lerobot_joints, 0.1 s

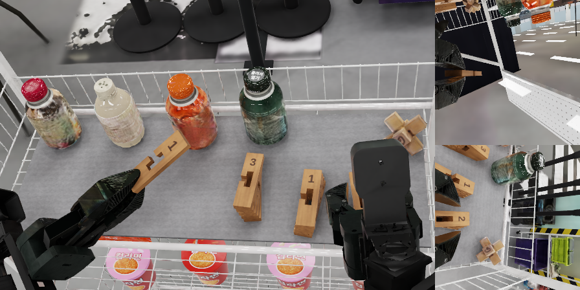R joints -14 -48 39 -108 -65 26 -36, 547 -207 80, 81 12 -58, 14 -99 -1, 36. L joints -20 33 -48 -65 108 20 -58, 500 64 167, 51 -77 38, -37 21 91, 8. Camera 151 -202 733, 56 24 -79, 14 -97 -19
{"right_j1.pos": -13.7, "right_j2.pos": -47.8, "right_j3.pos": 39.3, "right_j4.pos": -108.1, "right_j5.pos": -65.0, "right_j6.pos": 25.9, "right_j7.pos": -35.7, "right_grip.pos": 38, "left_j1.pos": -20.1, "left_j2.pos": 32.5, "left_j3.pos": -48.3, "left_j4.pos": -65.0, "left_j5.pos": 107.6, "left_j6.pos": 20.0, "left_j7.pos": -58.0, "left_grip.pos": 8}

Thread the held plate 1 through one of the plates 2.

{"right_j1.pos": -13.3, "right_j2.pos": -46.7, "right_j3.pos": 40.3, "right_j4.pos": -105.8, "right_j5.pos": -63.0, "right_j6.pos": 24.3, "right_j7.pos": -34.4, "right_grip.pos": 38, "left_j1.pos": -20.1, "left_j2.pos": 32.5, "left_j3.pos": -48.3, "left_j4.pos": -65.0, "left_j5.pos": 107.6, "left_j6.pos": 20.0, "left_j7.pos": -58.0, "left_grip.pos": 0}
